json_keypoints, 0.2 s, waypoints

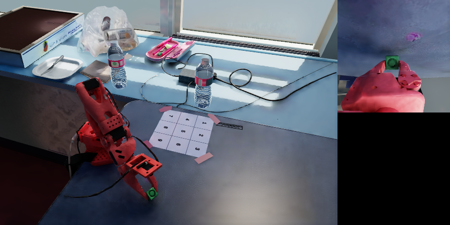R 163 -95 26, 63 -39 -67, 52 85 -1, 21. Camera 288 -372 529, -22 73 -65, 95 30 1
{"arm": {"points": [87.5, -48.0, 106.8, 152.4, -112.5, 26.5, 173.7, -77.8, 26.2]}}

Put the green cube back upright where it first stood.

{"arm": {"points": [83.5, -45.0, 99.3, 153.5, -105.0, 21.3, 168.0, -81.4, 21.1]}}
